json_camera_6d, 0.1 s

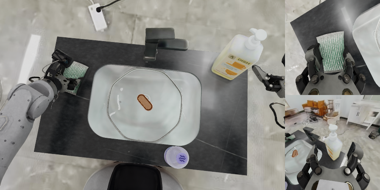R 365 -103 657, -39 -84 37, 92 -39 9, 102. L -279 -84 921, 29 -42 86, 85 52 -4, 68. Camera 900, 0 -22 -98
{"right": {"position": [0.365, -0.103, 0.657], "rotation": [-0.071, -0.376, -0.924, 0.916, -0.391, 0.089], "gripper": 0.102}, "left": {"position": [-0.279, -0.084, 0.921], "rotation": [0.432, -0.744, -0.509, 0.852, 0.522, -0.039], "gripper": 0.068}}

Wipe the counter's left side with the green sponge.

{"right": {"position": [0.365, -0.103, 0.657], "rotation": [-0.071, -0.376, -0.924, 0.916, -0.392, 0.089], "gripper": 0.103}, "left": {"position": [-0.281, -0.040, 0.919], "rotation": [0.471, -0.728, -0.498, 0.823, 0.565, -0.048], "gripper": 0.058}}
